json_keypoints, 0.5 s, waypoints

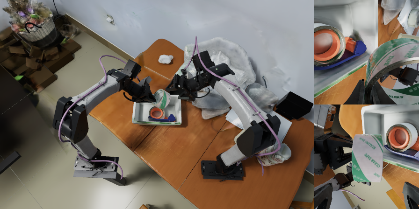R 275 -62 270, 3 70 -71, -6 -71 -71, 79. L 279 37 190, -5 -70 -71, -4 -71 70, 7. Camera -165 -4 959, 48 2 -88, 4 -100 0
{"right": {"points": [271.2, -146.6, 355.5, 277.8, -27.1, 305.3, 272.4, -96.9, 235.6]}, "left": {"points": [286.0, 121.3, 275.3, 278.9, 27.5, 199.6, 280.0, 46.7, 180.5]}}

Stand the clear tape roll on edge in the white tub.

{"right": {"points": [277.8, -112.9, 327.0, 288.8, 5.1, 276.3, 284.7, -61.2, 209.1]}, "left": {"points": [286.0, 121.3, 275.3, 279.1, 30.0, 197.1, 279.8, 44.2, 183.0]}}
